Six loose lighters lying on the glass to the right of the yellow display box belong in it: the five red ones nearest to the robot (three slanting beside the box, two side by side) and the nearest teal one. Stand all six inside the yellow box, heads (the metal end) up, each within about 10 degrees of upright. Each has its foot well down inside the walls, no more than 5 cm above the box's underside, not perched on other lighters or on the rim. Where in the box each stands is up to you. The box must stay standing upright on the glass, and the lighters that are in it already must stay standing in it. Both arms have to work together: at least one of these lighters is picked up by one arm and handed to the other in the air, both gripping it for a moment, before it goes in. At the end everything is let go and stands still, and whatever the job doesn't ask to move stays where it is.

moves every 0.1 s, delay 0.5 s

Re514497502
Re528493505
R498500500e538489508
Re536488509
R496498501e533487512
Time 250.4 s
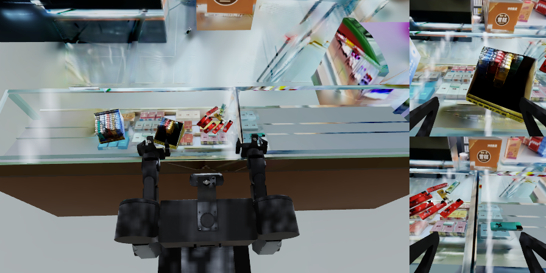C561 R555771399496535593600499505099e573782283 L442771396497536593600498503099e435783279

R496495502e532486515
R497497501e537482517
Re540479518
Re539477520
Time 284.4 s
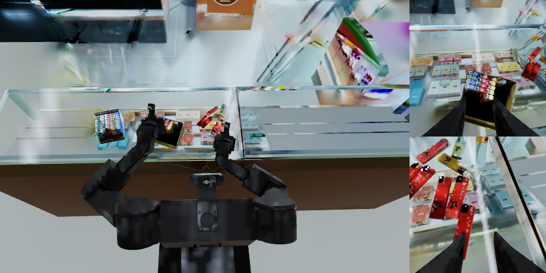C561 R529789409514570570598499481035e580764337 L447754414512564576599493490033e389744327

R497500500
hold
hold
hold
R495500500500505500500
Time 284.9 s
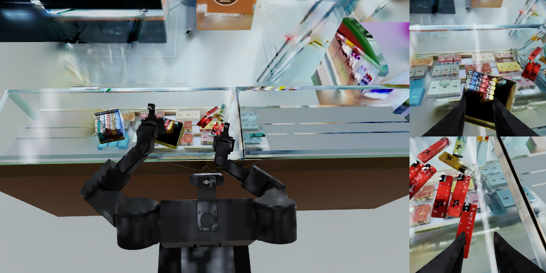C561 R527789409514571569598500481035e579765337 L447754414512564576599493490033e389744327

R489500499500510500500
R479501500500510500500
R478501501500509499500e463507504
R490503505500505499500e475510495
R499511503498502502500
R507516499
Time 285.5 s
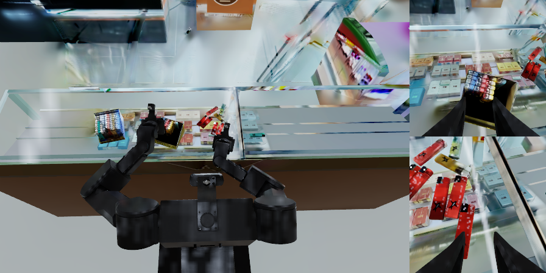C561 R528789408518571568597500474035e576765337 L447754414512564576599493490033e389744327

R509513501
R507509502e496509488
R505508500e494509486
R502509497
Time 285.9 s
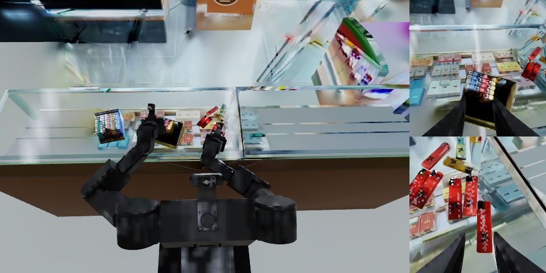C561 R520789409524570567594501465035e564768338 L447754414512564576599493490033e389744327

R498505499
R499503501
R500505500
R499506499500500500491
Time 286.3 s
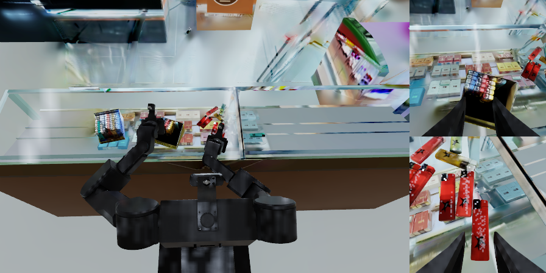C561 R523793410525570566594500465035e563770334 L447754414512564576599493490033e389744327

R499505499500500500491
R498504499499500501490
R499503499499500501495e496503496
R500503499e497503496
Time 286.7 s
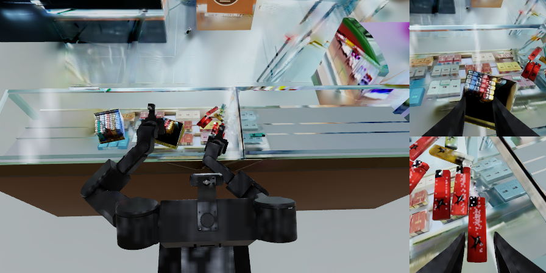C561 R523795409526570567593500464035e562772332 L447754414512564576599493490033e389744327

R500504498
R500503498
R500502499499500500491
R501502499499500500491
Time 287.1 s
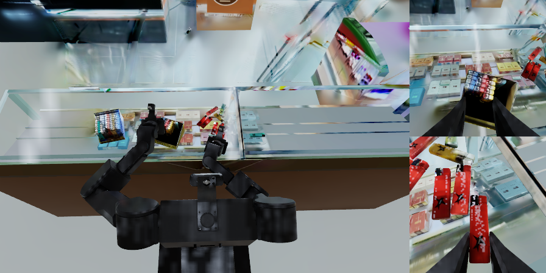C561 R522796410525570567593500464023e561772331 L447754414512564576599493490033e389744327

R501502499499500500492
R501502499
R501502499
R499489499500499500490
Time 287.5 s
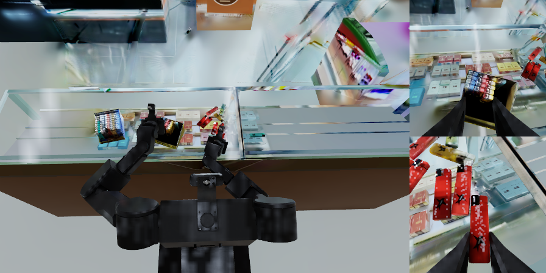C561 R522796410525570567593501464023e561773330 L447754414512564576599493490033e389744327

R497477499501499501490
R493471505507493504490
R493471509512489506490
R497473508514489507490
R495477505513488509490
R497479504513488509490
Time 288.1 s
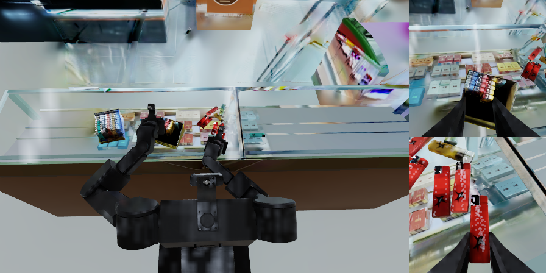C561 R522796408525572565593500464022e561773330 L447754414512564576599493490033e389744327

R499476506514488509490
R499476506513488509490
R500476506514489508490
R500476506514489508490
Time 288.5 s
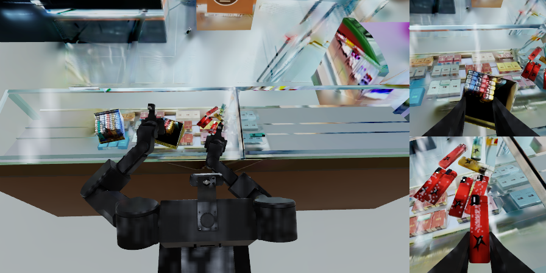C561 R517789410508565575597511480022e565773328 L447754414512564576599493490033e389744327

R499478506513489508490
R500478506513489508490 L508500499498502498500
R500479506513489508490 L515500498496503496500
R502481507513490507490 L528500497493505493500
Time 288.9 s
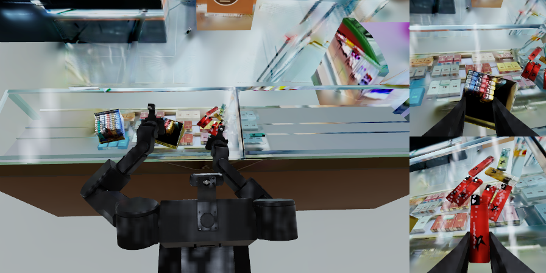C561 R512785411484553583597526502022e572775322 L447754414512564576599493490033e389744327

R502484507511490506490 L540497498491508490500
R505491506507494503490 L535495501495506492500
R506489508508495503490 L530496502495505493500
R500483508511491507490 L532500499491506492500
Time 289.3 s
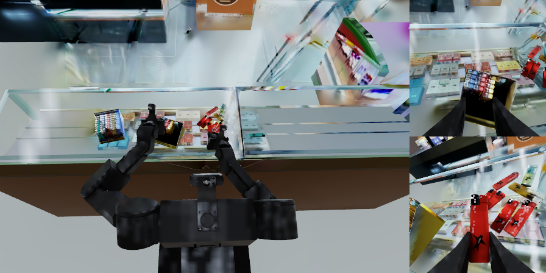C561 R508779412461535585590537525022e579775318 L448755413513565575599492490033e390744327

R504488508508494504490 L529498501493504493500
R507487512508495503490 L531496502494505493500
R501480510511491506490 L534498500491506491500
R503484511509494503490 L528498502493504493500
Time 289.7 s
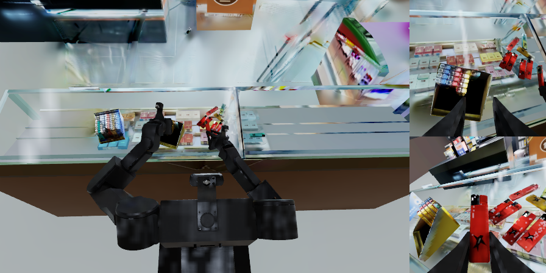C561 R506776412446521582581541543022e584773317 L459755411527571566596481482033e394746332

R504487511508494503490 L531496501493505492500
R499484508510491506490 L533498500491506491500e517497516
R501487510508494503490 L528497502494504493500e514495515
R501489509507495503490 L524498505496503496500
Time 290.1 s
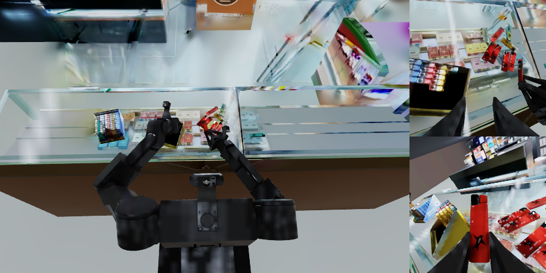C561 R503773412434507575570543557022e587771318 L470756409538575554592469478033e399747336

R499487505508493504490 L525503503494504496500
R500489507507493503490 L528504502494504495500
R501489508506496502490 L521501502496503497500
R503492508503499501490 L514502505498502498500e505493510
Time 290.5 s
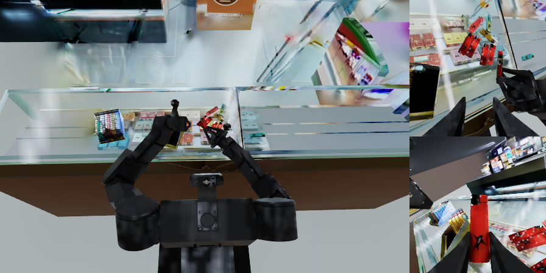C561 R502769414426494567559541569022e588769323 L482755409551575542586456475033e406748341

R502492504 L512502507e503490510
R501490503 L507504508
R500488502503500500490 L506505507
R500488502503500500490 L507505506498500500500
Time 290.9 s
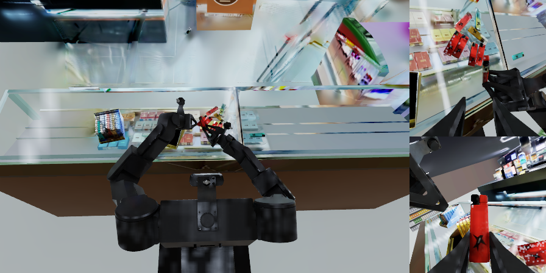C561 R500767414421484559550539578022e588767327 L489755410556574536583450474033e410747345

R501490501 L510503506
R501493500 L513502506
R500495500 L512501503
R499497500 L509501501
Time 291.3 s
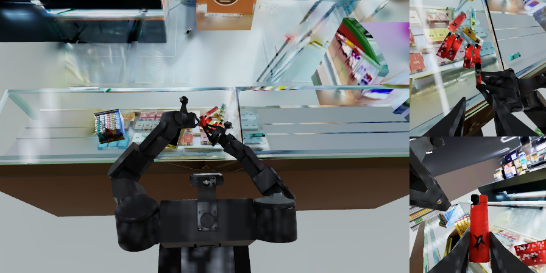C561 R501768415420484559550539578022e588766329 L492756412558574534582448474033e411746347

R499498499 L507500500
L507500500
L507500500
L507500500e502496504
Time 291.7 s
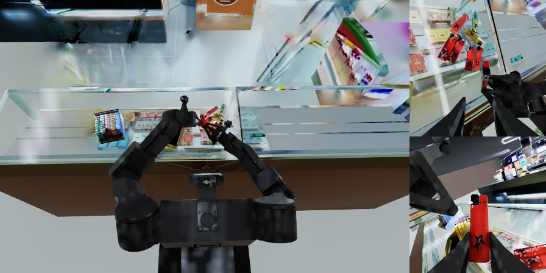C561 R501766416421483558550537578022e588765329 L493757414557574534582448475033e412745348

L506499500e501496504
L502499500
hold
hold
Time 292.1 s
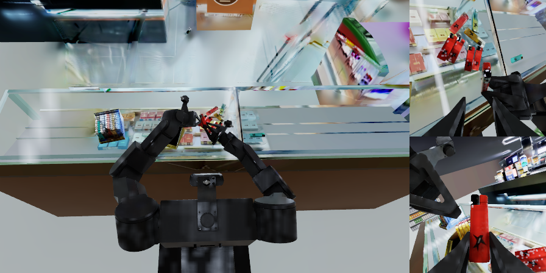C561 R501765416420483558549537579022e588765329 L493758414557575534582448475033e413745348

L505503506
L508505511
L509506512
L507505509
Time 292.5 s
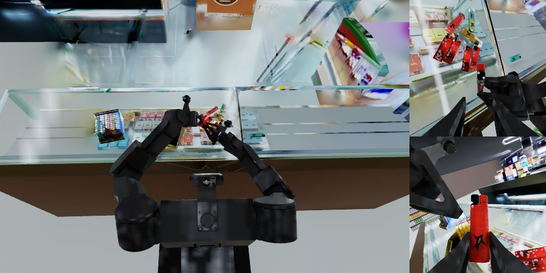C561 R501765416420483558549537579022e588765329 L495757414558574533581448474033e413744349

L504505507
L503502504
L503501504500501500493
L504501505500501500493
L504503506
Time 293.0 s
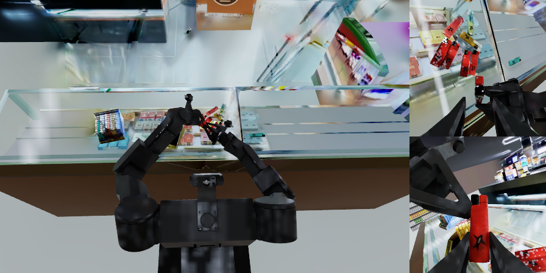C561 R501765416420483558549537579022e588765329 L498759417559574533581448474033e416744351

L504502504
L503501502500500500494
L502501503500500500494
L502500502500500500477
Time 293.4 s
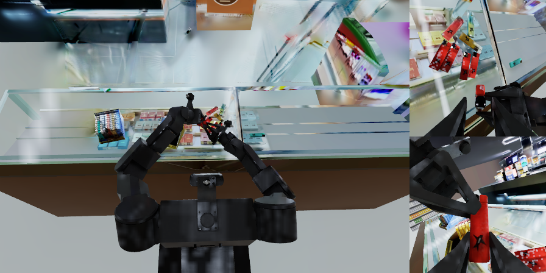C561 R501765416420483558549537579022e588765329 L499760419558574533581448474028e418744352

L502500501500500500480
L501499500500500500491
L500500500500500500492
L500500500500500500492
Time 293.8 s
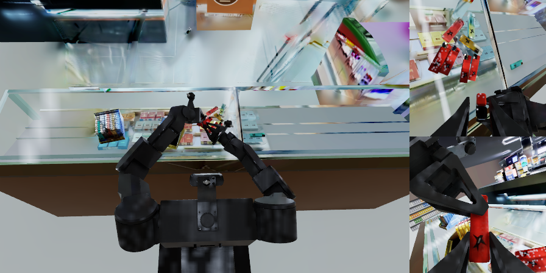C561 R501765416420483558549537579022e588765329 L500761421558574533581448474022e419744353

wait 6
R499500500500500500521
R499500500500500500521
R499499500500500501514
hold
hold
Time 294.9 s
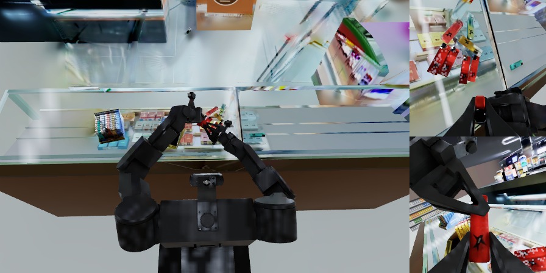C561 R501765416420483558550537579022e589765329 L500761421558574533581448474009e420744353

hold
hold
R511504492499501499500 L495490503502500501492
R522507484498502499500 L491482506503500502492
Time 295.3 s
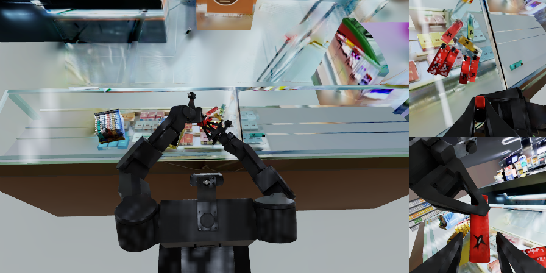C561 R501765416420483558550537579041e589765329 L500761421558574533581448474009e420743353

R522508485495507497500 L480483505510498505492
R517511494491513494500 L469490500515497508492
R503499495491512496500 L464498492515498510492
R497494495491512496500 L466503489515498510492
R494495496492513497500 L470504487515499510492
R491496494492513498500 L470503487515499510492
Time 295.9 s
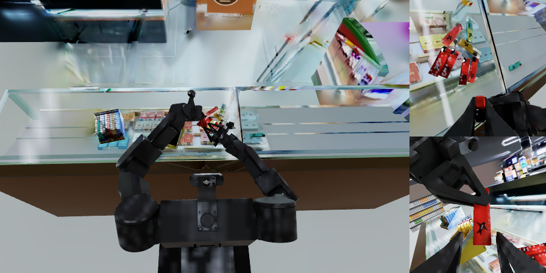C561 R505766413422485561553538576041e591766326 L499757423557574536582450472009e418742354

R494499496491513497500 L469502488515498510492
R495498497491513497500 L469502488515498510492e476505476
R495499498490513496500 L474508488513499509492e480508476
R492500496490512497500e476506508 L478512489511499507492
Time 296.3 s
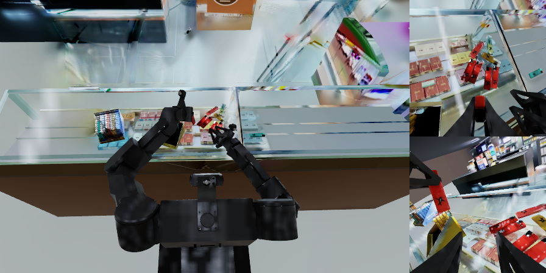C561 R511771414437505578572541556041e591769318 L485754423544571555590470468009e408740349

R490500496491512497500 L485521494507499505492
R491501497491512495500 L493531495502500502492
R490497501491512496500 L498540497
R489497502491512496500 L497545500498499502492
